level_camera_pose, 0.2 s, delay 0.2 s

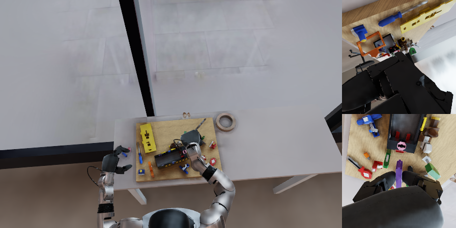R 75 1044 417, 20 97 11, -50 1 87, 10, tips -10 69 124, -10 86 122, -47 34 57. L -220 1018 343, 87 38 30, -12 -42 90, 54, tips 30 45 121, 32 108 127, 51 33 44. Camera 1173, -2 87 49, 100 2 0
R519761354520597511450501587010t500500500i500500500m500500500 L445754336587538530488458590054t500500500i500500500m500500500

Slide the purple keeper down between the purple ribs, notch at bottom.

R506757351512598513425500566000 L445754336587538530488458590060
